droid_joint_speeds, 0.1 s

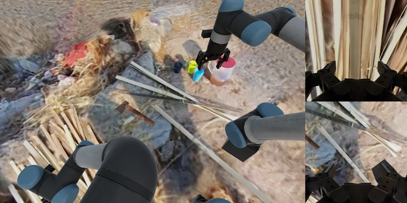R joints -204 -117 117 -90 -89 17, 331 -247 495, 1 2 -100, -66 -75 -2, 85. L joints -164 -51 99 -137 -90 16, 560 554 152, -3 0 -100, 1 -100 0, 85. Camera 157 405 1042, 38 -47 -80, -78 -63 0

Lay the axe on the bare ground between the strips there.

[0.00, 0.00, 0.00, 0.00, 0.00, 0.00, 0.00, 0.00, -0.11, -0.01, 0.12, 0.00, 0.00, 0.01]
